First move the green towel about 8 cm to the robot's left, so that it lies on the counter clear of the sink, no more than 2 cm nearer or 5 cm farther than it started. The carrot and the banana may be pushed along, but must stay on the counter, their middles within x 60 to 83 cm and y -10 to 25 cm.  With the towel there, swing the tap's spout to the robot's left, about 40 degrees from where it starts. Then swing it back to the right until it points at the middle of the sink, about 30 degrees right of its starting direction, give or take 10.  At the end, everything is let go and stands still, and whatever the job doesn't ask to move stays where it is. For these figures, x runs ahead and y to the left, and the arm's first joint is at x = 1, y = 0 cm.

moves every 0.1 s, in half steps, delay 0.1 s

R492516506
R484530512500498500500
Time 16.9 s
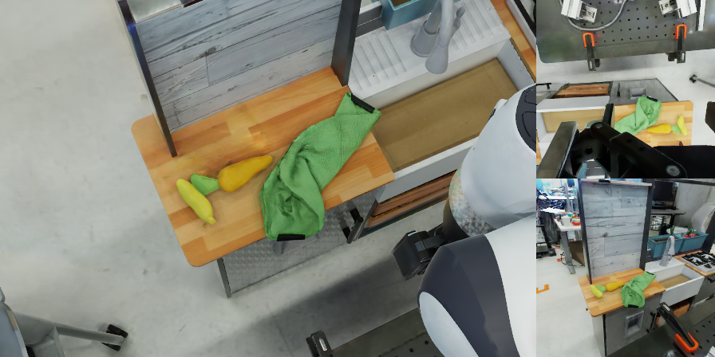C573 R554718294500600494407498462085e601630190

R468560526500494500493
R455586537502492499493
R441614548502490499488
R431634555500488500494
R424646560500488500488
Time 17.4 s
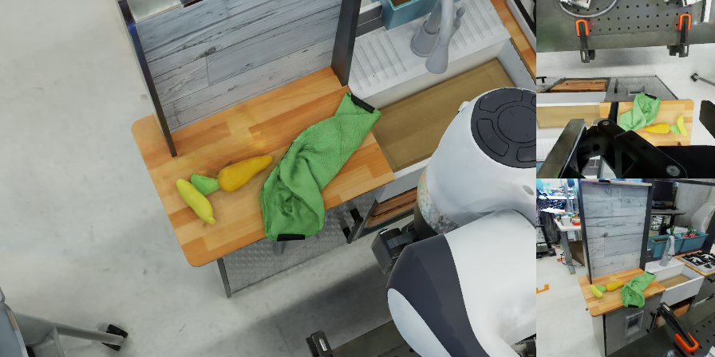C573 R548730299500600496409499459074e597628199

R420650564498488501494
R418652565499488503487
R417648568499488503492
R415646573500486500487
R415646578500486500494
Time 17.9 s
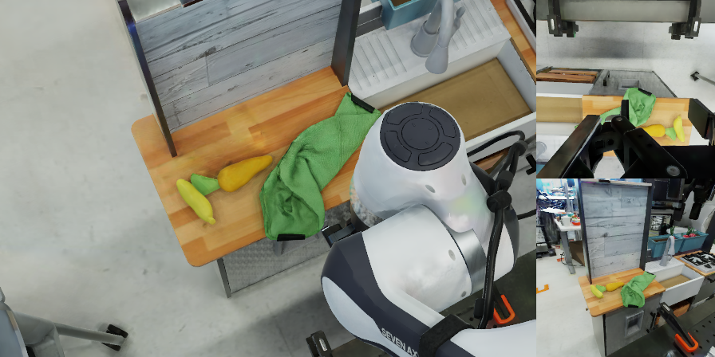C573 R535758308500600497412498453057e585627224

R414648580502484499489
R412650581502486499494
R412652581502486499487
R410654582502488499492
R411656584502488499487
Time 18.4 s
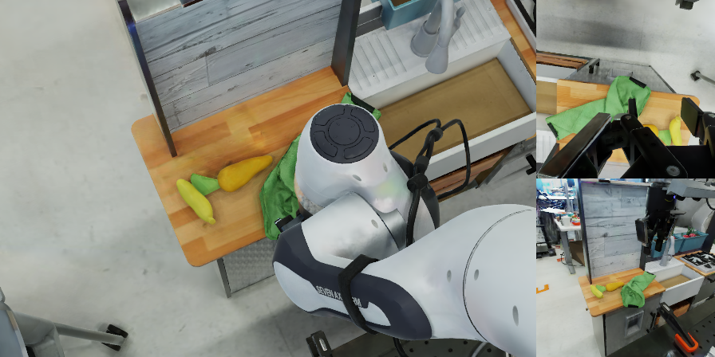C573 R521784318500600497417499444042e570638251

R412656586503490501494
R415656587504490500489
R416658588504490500493
R417656588506488499489
R417654588506488499494
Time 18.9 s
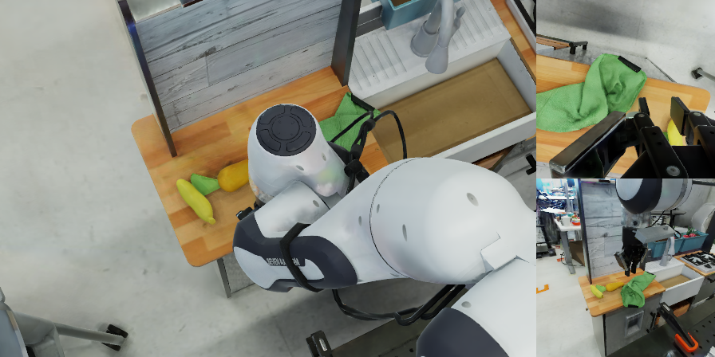C573 R507811329499600497421498438024e557660270

R429640580506490499494
R441626572506492499500
R457598560506494499500
R469574552505494497500
R479542541504496498500
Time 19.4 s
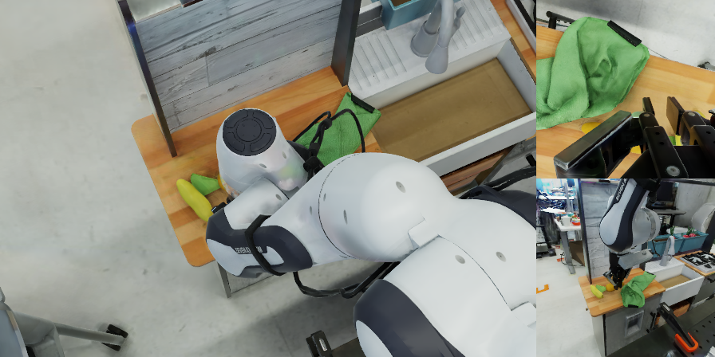C573 R496834337499600498424498436017e549683279

R487520533
R494506525
R498500519
R501498515
R501500513500496496500
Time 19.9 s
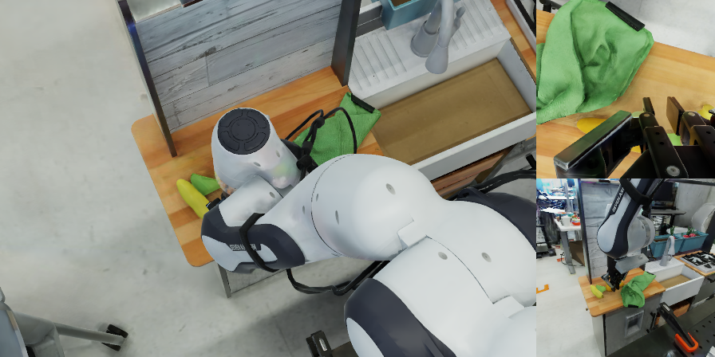C573 R494838340498600499424498435017e548689280

R502500510
R502502508
R502502504
hold
hold
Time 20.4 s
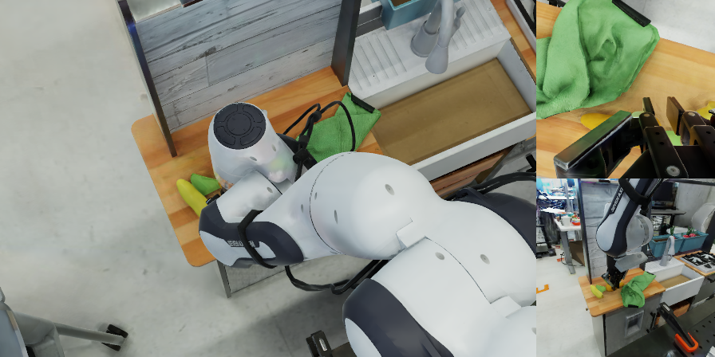C573 R494838342500600499425500434017e547690280

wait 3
R502514499
R502530499
R503550505
R501562513
R495552531
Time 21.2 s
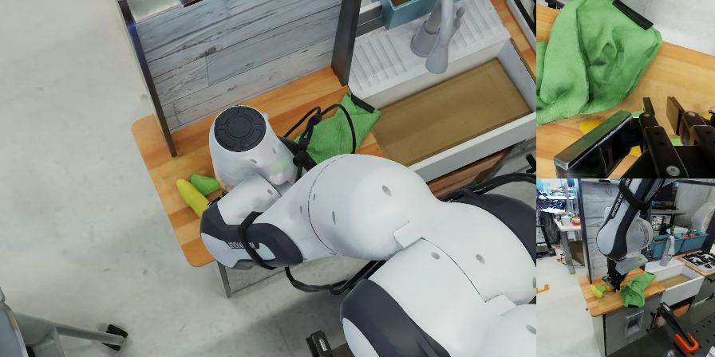C573 R495842341501600499425500434017e547693281

R489536547
R483518559
R481508567
R481504567
R481506568
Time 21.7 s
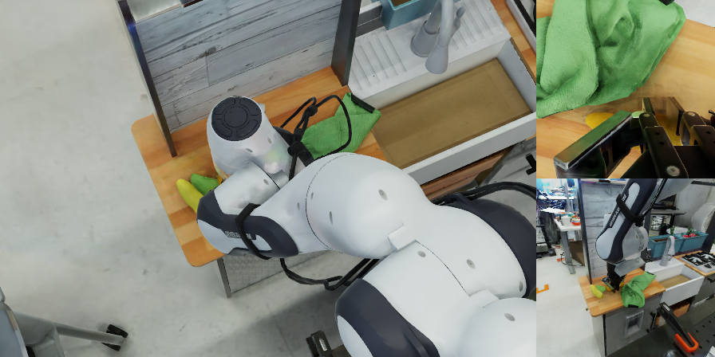C573 R494847349502600500425501434017e547702282

R482508560
R483510552
R485512534
R487510519501502506500
R489510510499502507500
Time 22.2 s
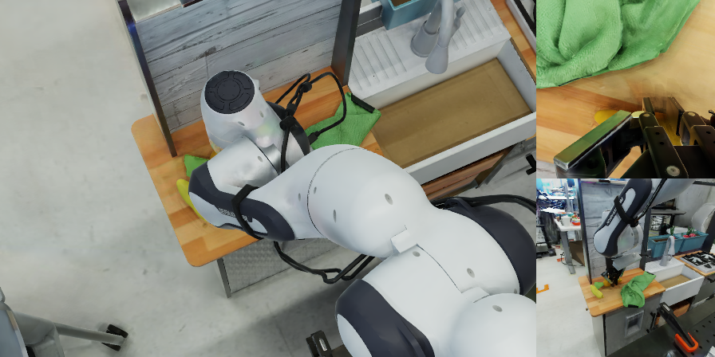C573 R493846358503600500425502434017e548709283

R491506504
R493504503
R493502503
R494502501
R493502499
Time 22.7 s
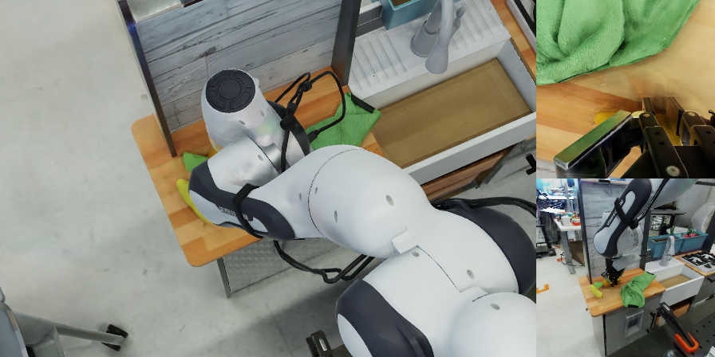C573 R492847359502600501425502434017e548711283

R495502498
R495500498
R495500498
hold
hold
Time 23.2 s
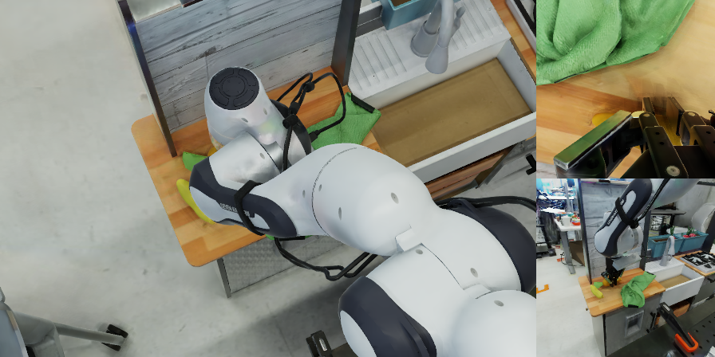C573 R491847359500600499425499434017e549711283

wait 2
R507484497
R512468492
R537446485501504497500
R562426477499510498500
R604432477498522496510
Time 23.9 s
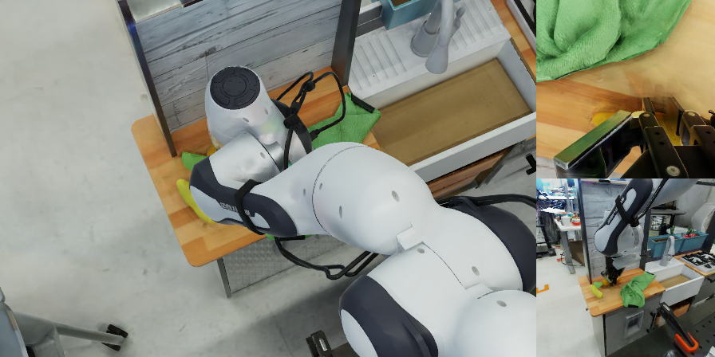C573 R492845359499600500424499434017e549709284

R637444477498536496510
R650462476498540496512
R646474473498540496505
R616478470498534496506
R587476470498526496500
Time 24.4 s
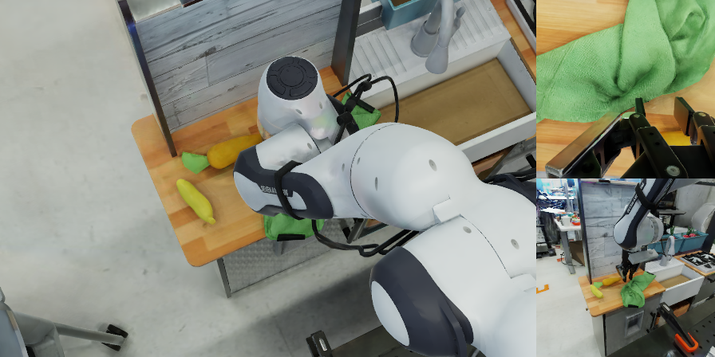C573 R512841360498600500414498449033e556696286

R551474472500518496500
R530474475500512496500
R518476478500508496500
R515478480500506496500
R516480482500506496500
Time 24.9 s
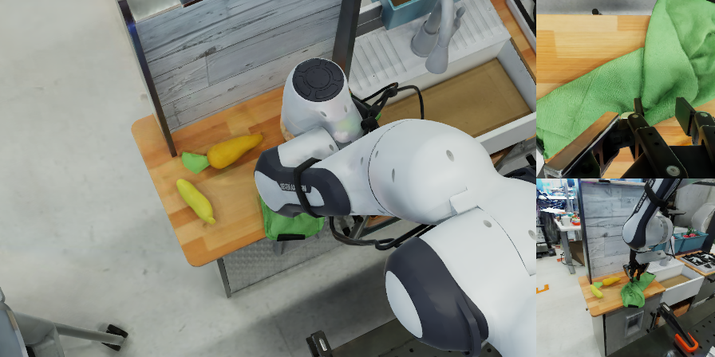C573 R518840359498600500410498456034e558692287

R516482482500506496500
R516484482
R514492482
R511498486
R507504492
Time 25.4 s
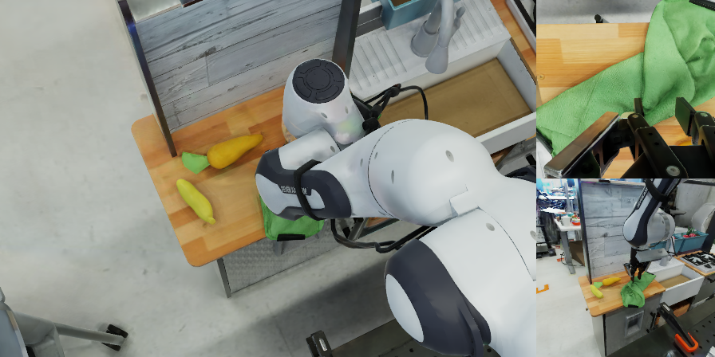C573 R520837358500600500409500458034e558689286

R503506496
R498506501
R497504504
R495502504
R495502504
R495502504
R496502506
R498502505
R498502505
R498502505
R497504504
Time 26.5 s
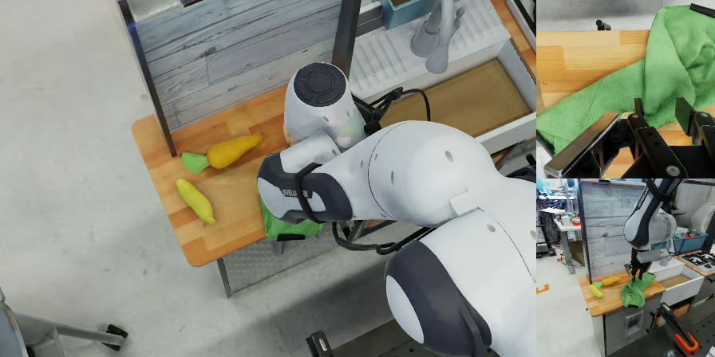C573 R521837356500600500409500458034e558688286

R499504503
R498504501
R500506500
R500506500
R500524500
R500540500
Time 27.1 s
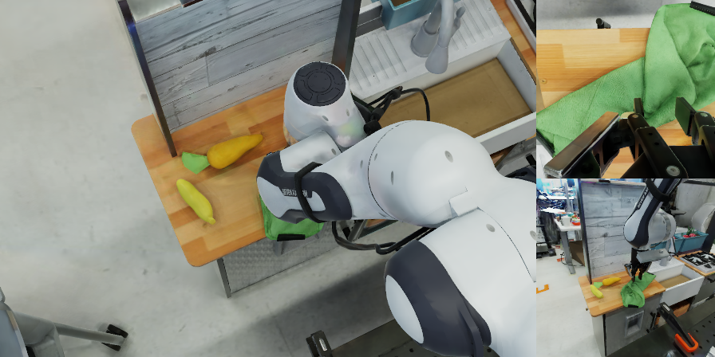C573 R520837357500600500409500458034e558689286

R500550500
R499552503
R498546505
R497538508
R488524503
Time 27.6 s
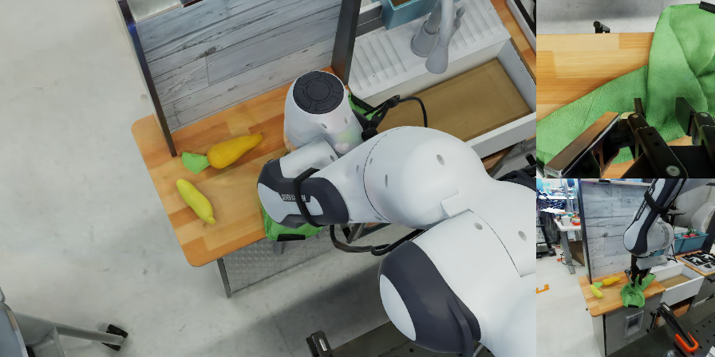C573 R521845356501600499409500459034e557694287

R480516496
R466516483
R450516473
R439516465
R435516460
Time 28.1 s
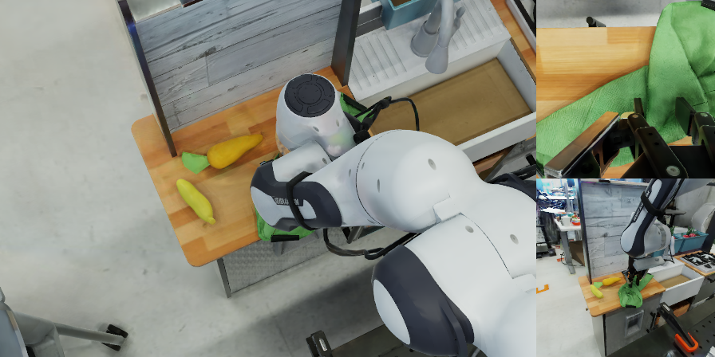C573 R517846355500600499409500458034e555696286

R437514459
R442514461
R452514468
R460512472
R476512482
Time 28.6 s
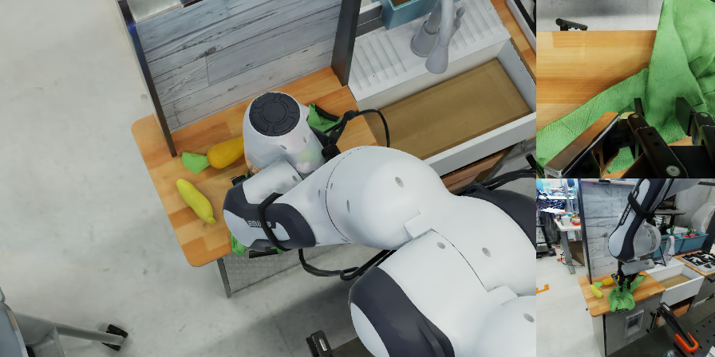C573 R505846349500600500410500457034e550696283

R490512489
R499512494
R502512495
R502512495
R502512495
R502512495
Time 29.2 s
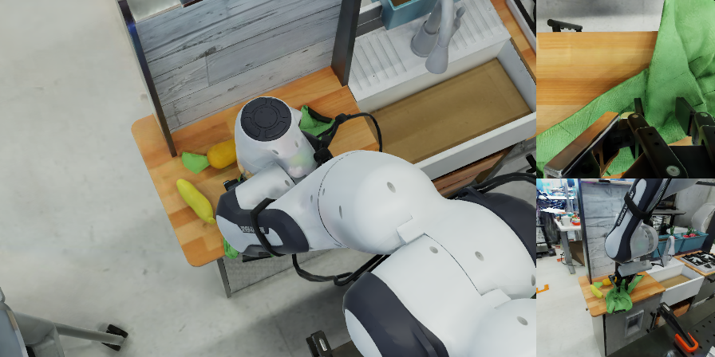C573 R503846347500600500409500458034e548697282

R502512495
R503492496
R503474496
R520444506503502501505
R541414516505506502505
R582396534509512505515
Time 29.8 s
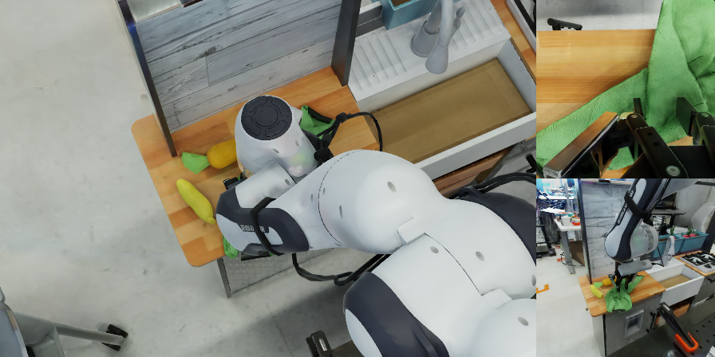C573 R503845349500600500409500458038e549695283

R621388545511518506512
R646388548512520507520
R656390546514520507511
R655392542514520507521
R649394538515518508511
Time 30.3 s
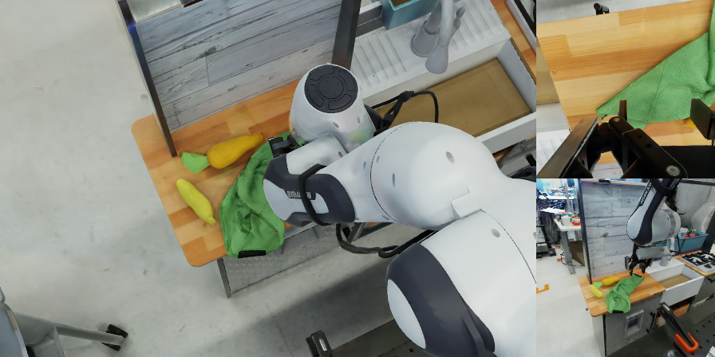C573 R524830363497599511404500471062e559683284

R643394536512518507510
R641394537511520506500
R640396538513520505500
R639396541513520505500
R630406545513520505500
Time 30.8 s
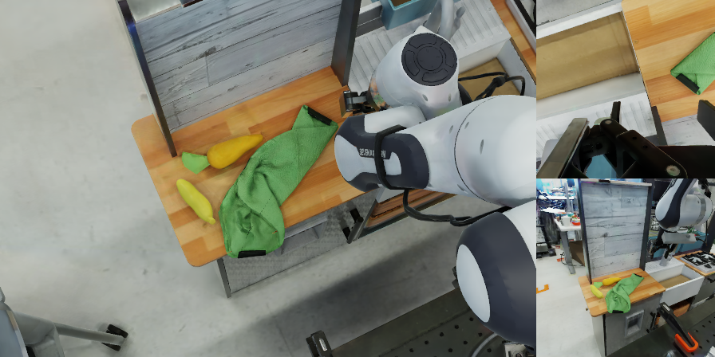C573 R552815376496598521401499487073e573672285

R623416550513520505500
R598440558510514502500
R574462567507506501500
R543486577
R524508584
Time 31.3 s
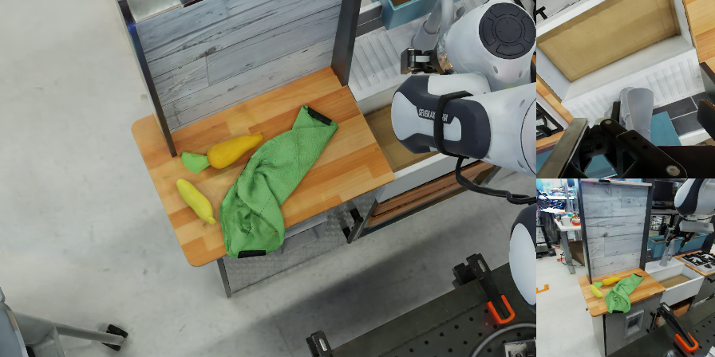C573 R573804389497596529400497500073e582669285

R509520575497494499480
R504526565497494499480
R501518544497494499483
R501508526497494499493
R504498514
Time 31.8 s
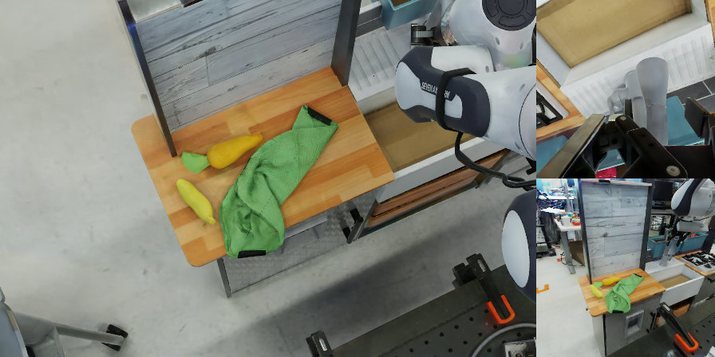C573 R575808400498595530400498500053e584677290

R505492506
R505490502
R504490500
R504490500
R504492498
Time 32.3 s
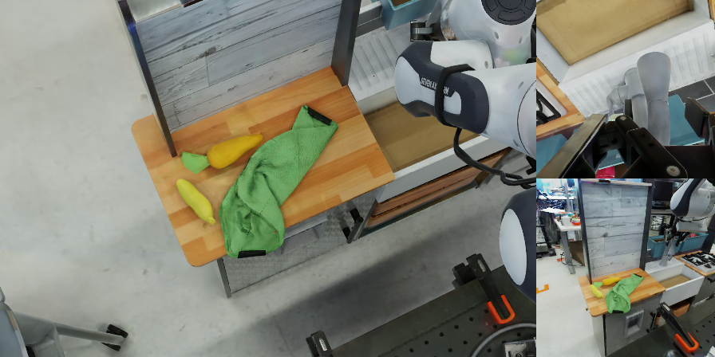C573 R575808402498595530400498498053e584679290

R501494497
R497496495
R496496495
R496496495
R496496495
R497496495
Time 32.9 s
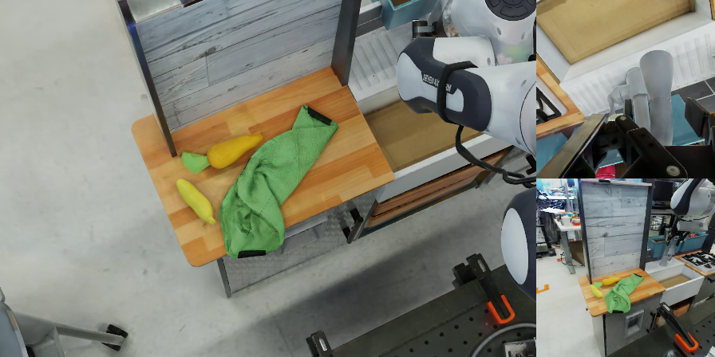C573 R575808402498596529400498497053e584679290

R500496496
R500498496
R502500495
R502500495
R502500495
R500500496
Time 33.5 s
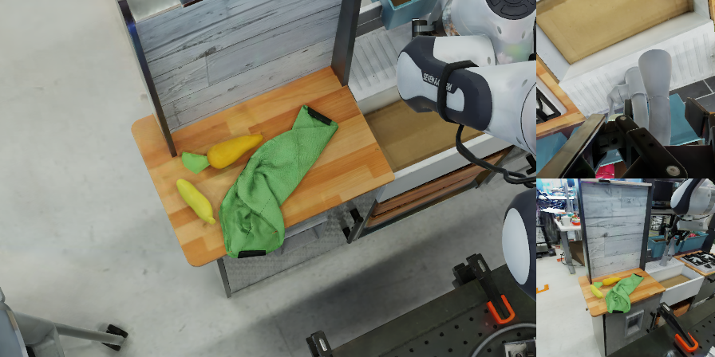C573 R575807402497596529400498497053e584678290

hold
hold
hold
hold
hold
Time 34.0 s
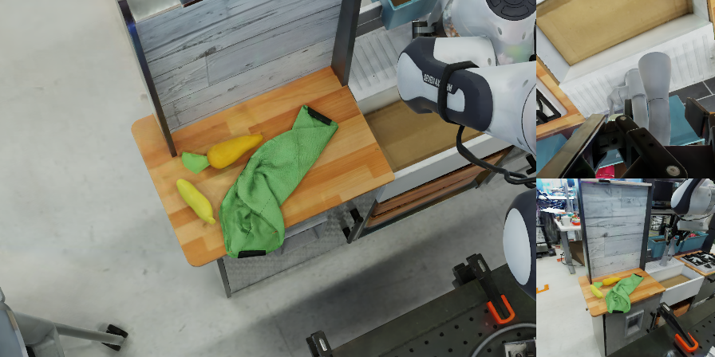C573 R575807401497596529400498497053e584678290

R490500502502510504483
R479502503501518506483
R466502507501528511487
R455502512501536511500
R451502519500542513500
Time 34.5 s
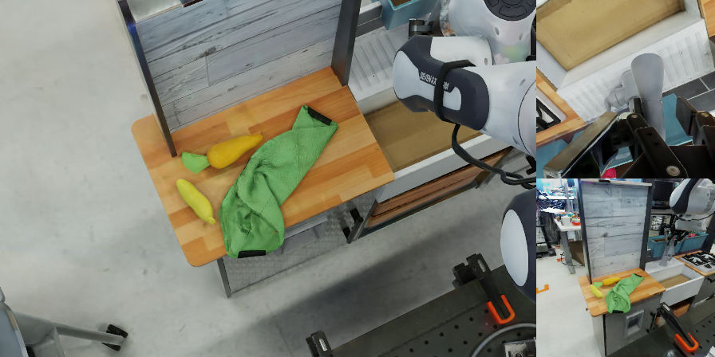C573 R572807401496596528400494505036e583678290

R451502527499544512500
R458502537499544512500
R461506545498544510500
R469512548500538509500
R476516547501532506500
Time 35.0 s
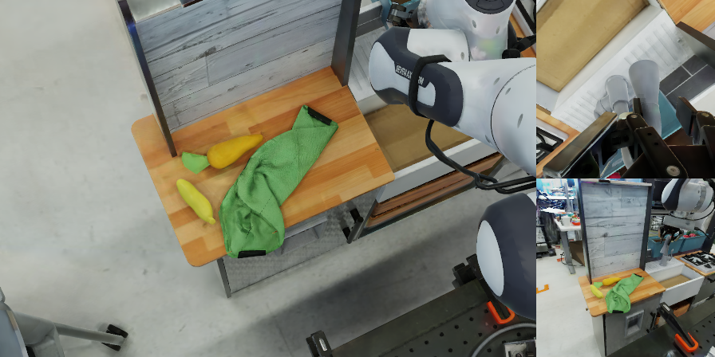C573 R564805402493596528406485530037e578678289

R486518540501522502500
R494518534502514499500
R507516519502498495500
R517516508502486490500
R532514498504472485500
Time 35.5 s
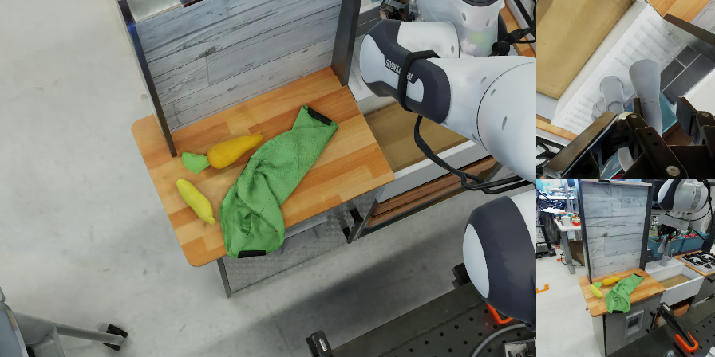C573 R561806405494596528409483538037e576681290

R545514488505462482500
R555510485506456480500
R558504482506452480500
R558498486505452482500
R557496489505450482500
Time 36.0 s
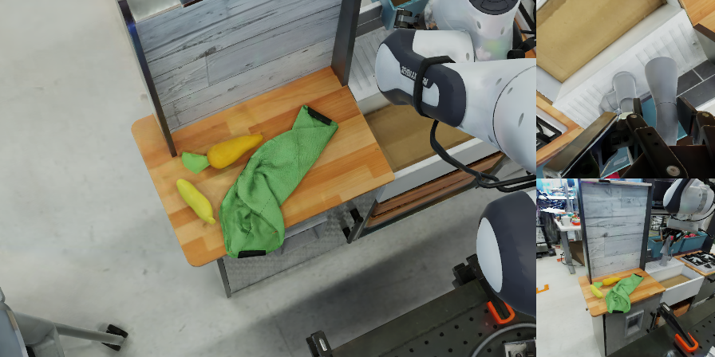C573 R569808402496596528402491516037e580680290

R558496497507450481500
R558496501507450481500
R558498510507452481500
R556500516507452481500
R547500520506458484500
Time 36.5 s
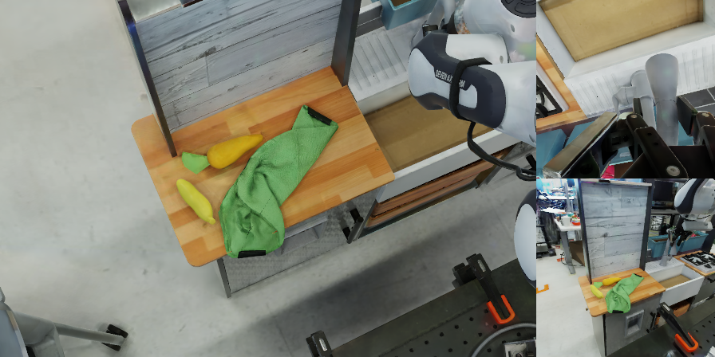C573 R580807401497596527401501485037e587678290

R538500524504464485500
R524490518504476489540
R512482512504486494540
R507456497505492496540
R507434481503494496536
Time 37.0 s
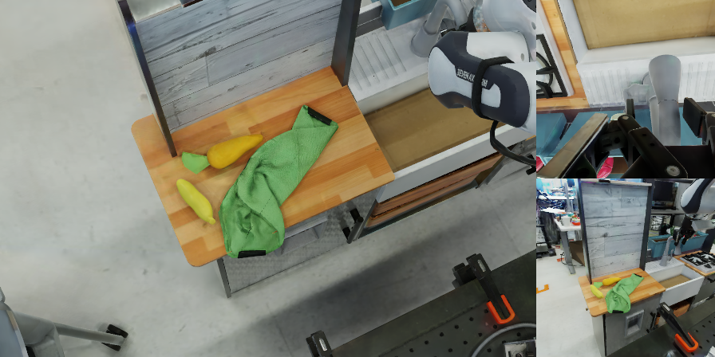C573 R586806402498596528405507469054e592676290

R510412464503496496527
R512400450501496497518
R512410450500496496508
R511428453
R508458465
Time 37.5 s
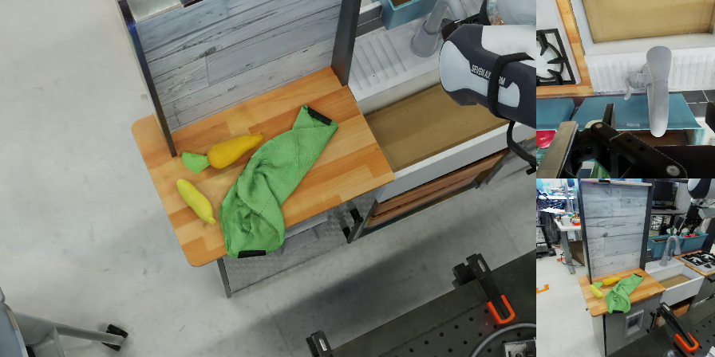C573 R587791398498595530406508468085e593665284

R506482475
R507498486
R506504493
R506504499
R506502504
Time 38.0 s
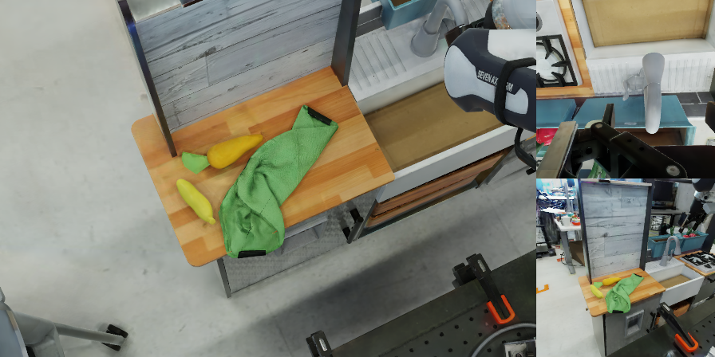C573 R587787394498596529406508467085e593660281

R506500504
R504500505
R502500504
R497500504
R497500504
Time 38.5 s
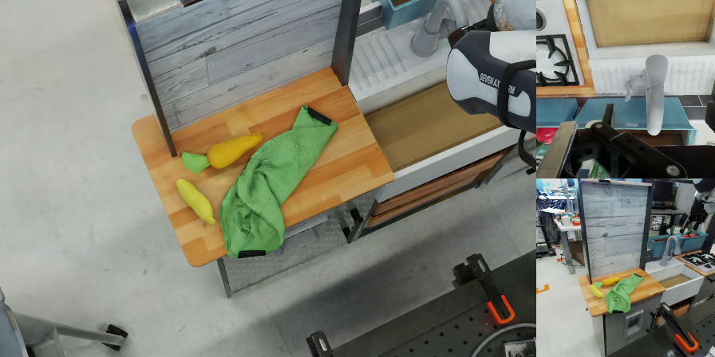C573 R588787394499596529407510466085e593660281

R497500504
R500500504
R500500504
R500500504
R500500504
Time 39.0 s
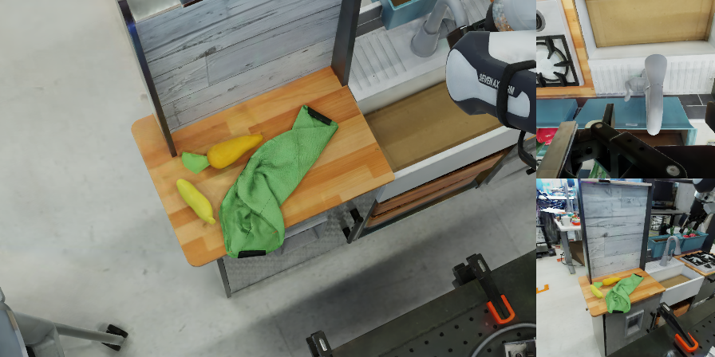C573 R588787394499596529406509467085e593660281

hold
hold
hold
hold
hold
